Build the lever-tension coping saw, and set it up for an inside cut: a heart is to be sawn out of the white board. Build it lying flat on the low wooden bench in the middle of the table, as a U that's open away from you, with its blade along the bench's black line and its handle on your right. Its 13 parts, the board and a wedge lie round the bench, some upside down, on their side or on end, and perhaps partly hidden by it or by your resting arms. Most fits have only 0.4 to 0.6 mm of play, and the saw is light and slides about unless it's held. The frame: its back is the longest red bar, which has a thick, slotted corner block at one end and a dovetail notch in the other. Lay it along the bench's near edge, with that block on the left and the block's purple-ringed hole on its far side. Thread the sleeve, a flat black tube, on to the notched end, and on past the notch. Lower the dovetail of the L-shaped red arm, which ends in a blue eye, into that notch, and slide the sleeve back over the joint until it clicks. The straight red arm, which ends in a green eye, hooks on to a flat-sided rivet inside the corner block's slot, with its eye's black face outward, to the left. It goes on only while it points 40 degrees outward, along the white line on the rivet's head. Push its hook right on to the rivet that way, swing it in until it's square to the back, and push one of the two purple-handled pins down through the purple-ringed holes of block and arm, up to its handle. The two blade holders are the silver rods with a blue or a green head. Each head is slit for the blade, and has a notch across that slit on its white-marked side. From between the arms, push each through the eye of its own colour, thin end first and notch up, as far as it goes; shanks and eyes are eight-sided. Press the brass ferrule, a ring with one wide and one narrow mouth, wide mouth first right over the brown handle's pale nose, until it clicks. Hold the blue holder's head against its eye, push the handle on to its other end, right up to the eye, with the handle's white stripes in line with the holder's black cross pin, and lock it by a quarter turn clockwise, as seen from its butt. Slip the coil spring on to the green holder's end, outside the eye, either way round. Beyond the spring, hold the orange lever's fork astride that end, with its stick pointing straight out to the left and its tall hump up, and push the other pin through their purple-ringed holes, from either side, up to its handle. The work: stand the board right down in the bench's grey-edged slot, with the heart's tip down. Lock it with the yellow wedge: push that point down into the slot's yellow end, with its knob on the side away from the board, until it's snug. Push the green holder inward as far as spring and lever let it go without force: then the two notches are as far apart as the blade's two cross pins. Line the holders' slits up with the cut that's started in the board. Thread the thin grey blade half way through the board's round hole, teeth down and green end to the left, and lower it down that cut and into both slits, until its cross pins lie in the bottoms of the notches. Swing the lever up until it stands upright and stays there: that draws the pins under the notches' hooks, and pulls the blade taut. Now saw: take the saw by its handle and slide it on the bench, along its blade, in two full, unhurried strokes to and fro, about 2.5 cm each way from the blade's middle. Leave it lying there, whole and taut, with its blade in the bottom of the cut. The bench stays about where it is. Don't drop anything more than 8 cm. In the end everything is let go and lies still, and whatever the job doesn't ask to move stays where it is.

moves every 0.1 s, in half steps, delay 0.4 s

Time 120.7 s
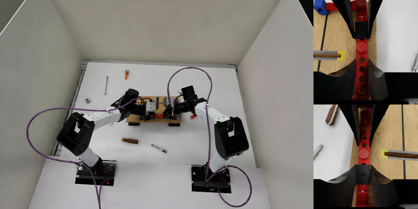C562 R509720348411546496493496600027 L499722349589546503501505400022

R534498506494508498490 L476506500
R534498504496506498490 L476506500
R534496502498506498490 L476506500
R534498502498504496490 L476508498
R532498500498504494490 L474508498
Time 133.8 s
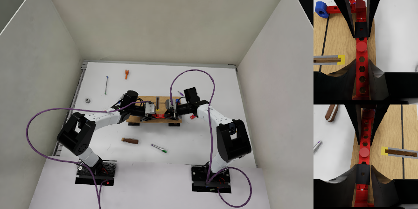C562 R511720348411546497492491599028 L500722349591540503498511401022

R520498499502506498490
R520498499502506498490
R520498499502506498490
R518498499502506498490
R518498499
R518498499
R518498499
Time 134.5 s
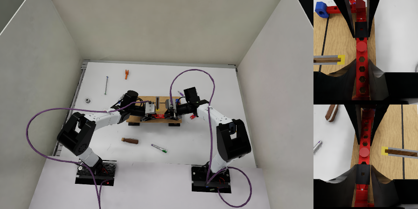C562 R511720348411546497492491599028 L500722349591540503498511401022

R518498501
R518498499
R520498499
R518498501
R518498499
R520498501 L492502501
R524498502500504498490 L488502501
R524502500502504496490 L484502501
R522504498505506492490 L478504500
R522504500506508494490 L474504500
R524504504506510496490 L470504500
R525504506498510498490 L472504500
R525502508492510499490 L474504502
R527500506492506501490 L476504500
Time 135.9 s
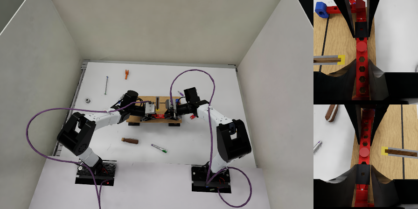C562 R511720348411546498492490599028 L500722349591540503498512401022

R527498508492504503490 L476504500
R527496506498502502490 L476504500
R526494504504500500490 L476504500
R528494502506498496490 L478504500
R528492500506498494490 L478504500
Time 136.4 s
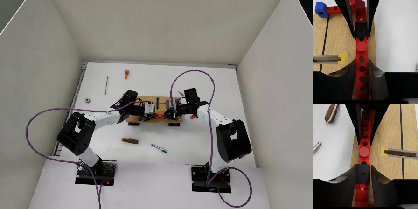C562 R510720348410544498493490599028 L499722349592540502497512401022

R528494498499498492490 L478504500
R526496498493500490490 L476504502
R526500498493502488490 L476506502
R526502498495506488490 L476506502
R526502498497508492490 L476506500
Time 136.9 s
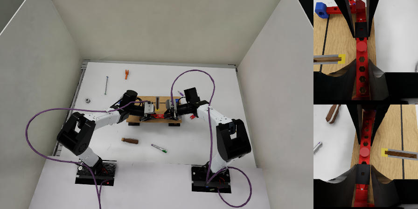C562 R511720348410544496491490599028 L499722349592540502497511401022

R526502502500510496490 L476506500
R526502502500510496490 L476506500
R526502502500508496490 L476506500
R526500502502508494490 L478506502
R528500502502508494490 L478504502
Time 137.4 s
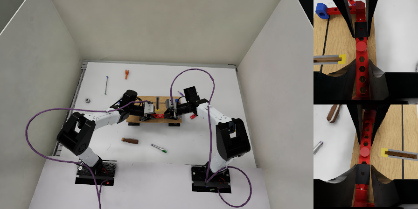C562 R511719348411545495490491599028 L499722349592539502497512401022

R528500502502508494490 L478504502
R528500502502508494490 L478504502
R528500502502508494490 L478504502
R528500502502508494490 L478504502
R528500502502508494490 L478504502
R528500502502508494490 L478504502
R528500502502508494490 L478504502
R528500502502508494490 L478504502
R528500502502508494490 L478504502
R522500502502508494490 L488504501500498500490
R516500503502508494490 L500502500
R510500501502508494490
R504500502502508494490 L498504500
R498500502502508494490
R492500501502506496490
R486500499502506496490
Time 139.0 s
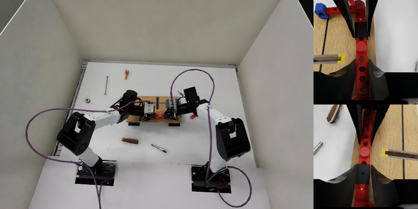C562 R510720348410544495490491599028 L499722349592540501497511401022

R484500501504506496490
R486500499504504496490
R488500499 L502502498
R492500499 L502502496
R496500498 L502502496
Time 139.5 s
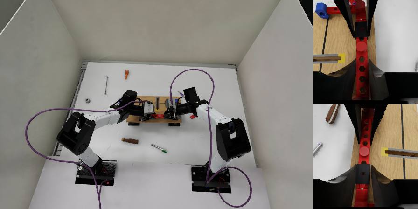C562 R510720348411545497493493600028 L499722349592540502497511401022

R500500498 L502502496
R502500498 L502502496
R506500498 L502502496
R508500497 L502502496
R510500495
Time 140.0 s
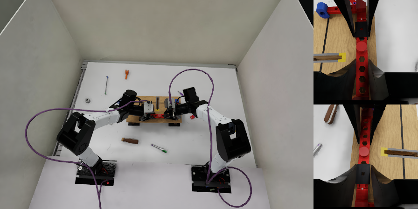C562 R510720348411546498494493600028 L498722349592540502497511401022

R512500495
R514500495
R518500497
R520500497
R524500496
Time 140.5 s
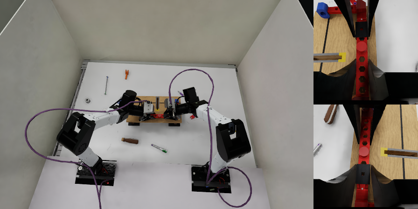C562 R510720348411546498494493600028 L498722349592539502498511401022

R526500496
R526500496
R524500494504502496490 L498502496
R522500494506504494490 L498502496
R522502496506506494490 L496502496
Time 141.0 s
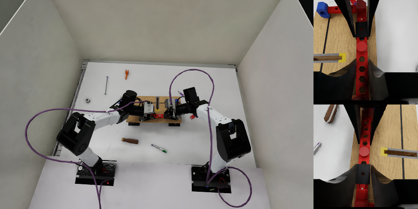C562 R510720348411546498493492599028 L499722349592540503498512401022

R522502496506508496490 L496502496
R522500498500508498490 L496502498
R522500500494506500490 L496502498
R522500500492504501490
R520498501494502502490
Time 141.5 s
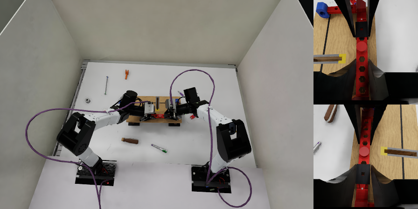C562 R511720348411545498493490599028 L499722349592540503498512401022

R514498499500498502490
R510498497506496502490
R508496497506494500490
R508498497504494498490
R508498497500494496490
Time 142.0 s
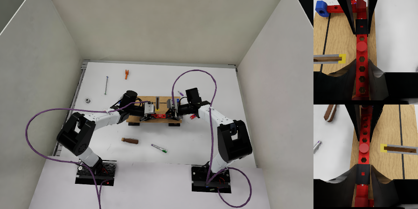C562 R513720348411545499495491599028 L499722349592540503498512401022

R508498497496496494490
R508498497495498492490
R508500495497500492490
R508498497502502496490
R508498497502504498490
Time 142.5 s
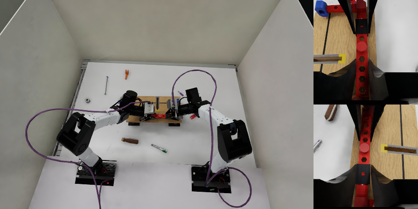C562 R513720348411545498493491599028 L499722349592540503498512401022

R508498497
R508498497
R508498497
R508498497
R508500497
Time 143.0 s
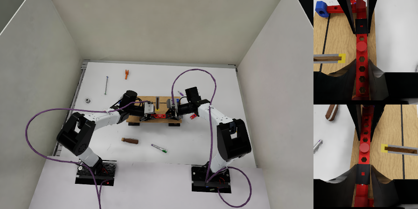C562 R513720348411545497493492599028 L499722349592540503498511401022

R508500497
R508498497
R508498497
R508500497
R508500497
